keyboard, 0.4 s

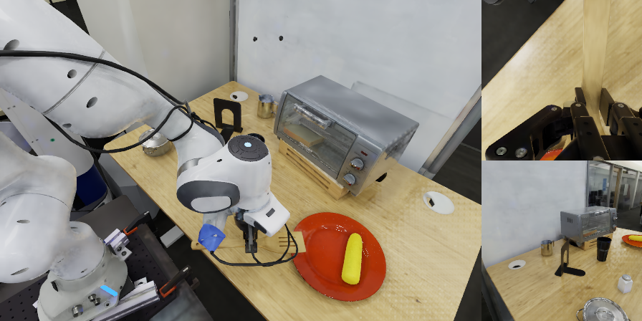R 25 649 334, 3 100 0, -1 0 100, 20. Camera 732, 0 71 70, 100 0 0

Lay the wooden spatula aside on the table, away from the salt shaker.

> d53 f15 s82 e22 x20
